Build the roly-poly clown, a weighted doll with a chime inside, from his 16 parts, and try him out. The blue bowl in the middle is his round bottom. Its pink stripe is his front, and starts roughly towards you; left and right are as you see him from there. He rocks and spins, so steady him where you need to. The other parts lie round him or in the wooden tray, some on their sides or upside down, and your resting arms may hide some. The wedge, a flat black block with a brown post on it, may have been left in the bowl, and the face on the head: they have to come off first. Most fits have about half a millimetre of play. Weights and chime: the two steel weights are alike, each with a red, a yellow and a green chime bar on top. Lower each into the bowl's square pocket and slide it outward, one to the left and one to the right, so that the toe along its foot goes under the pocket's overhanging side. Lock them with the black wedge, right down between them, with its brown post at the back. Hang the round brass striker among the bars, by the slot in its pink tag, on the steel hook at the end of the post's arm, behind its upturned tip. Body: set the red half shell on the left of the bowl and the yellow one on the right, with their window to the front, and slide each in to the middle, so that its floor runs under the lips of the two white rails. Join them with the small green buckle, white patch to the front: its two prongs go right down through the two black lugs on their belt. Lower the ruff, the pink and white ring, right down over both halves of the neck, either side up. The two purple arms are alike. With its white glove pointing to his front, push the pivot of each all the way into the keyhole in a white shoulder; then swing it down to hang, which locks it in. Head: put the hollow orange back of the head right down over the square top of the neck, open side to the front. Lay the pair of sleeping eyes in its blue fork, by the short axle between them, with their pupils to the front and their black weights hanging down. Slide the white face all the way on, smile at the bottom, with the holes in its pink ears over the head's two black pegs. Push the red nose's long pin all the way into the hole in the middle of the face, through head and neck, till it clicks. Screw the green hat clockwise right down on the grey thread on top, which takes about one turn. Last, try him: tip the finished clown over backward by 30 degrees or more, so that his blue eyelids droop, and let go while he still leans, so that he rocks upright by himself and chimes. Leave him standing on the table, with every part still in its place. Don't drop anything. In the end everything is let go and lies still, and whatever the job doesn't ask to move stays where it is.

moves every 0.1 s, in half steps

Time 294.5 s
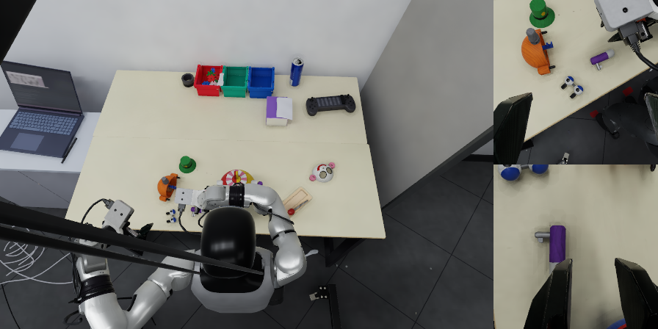C562 R449745343458585532515471595029e507698325 L419702316535569563584507446077e426668247

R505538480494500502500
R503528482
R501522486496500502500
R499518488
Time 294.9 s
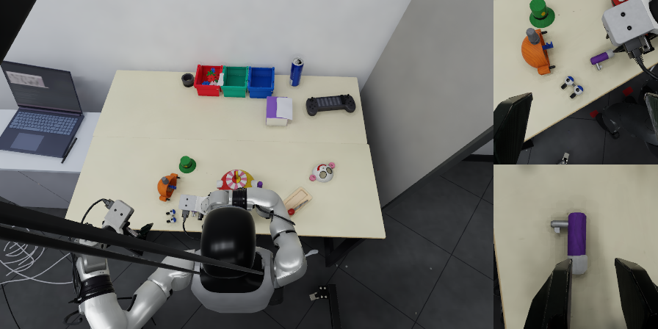C562 R451752340458586530515474595029e509703325 L419702316535569563584507446077e426668247

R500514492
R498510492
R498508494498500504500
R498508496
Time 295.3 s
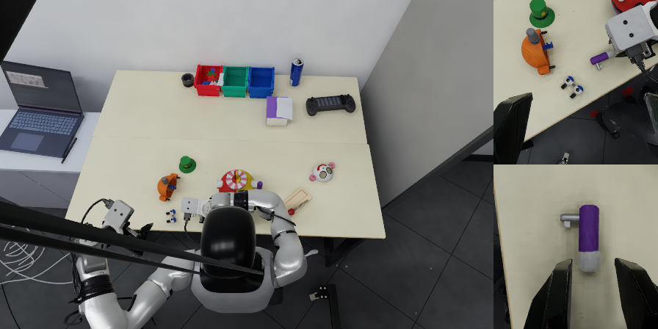C562 R451755338458586528515476596029e510705325 L419702316535569563584507446077e426668247

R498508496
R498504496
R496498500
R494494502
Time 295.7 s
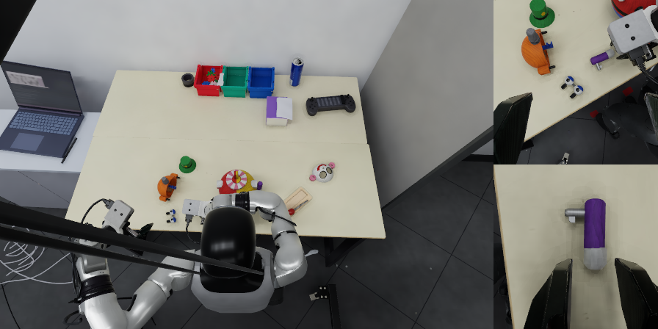C562 R452757337458586528515476596029e511707324 L419702316535569563584507446077e426668247

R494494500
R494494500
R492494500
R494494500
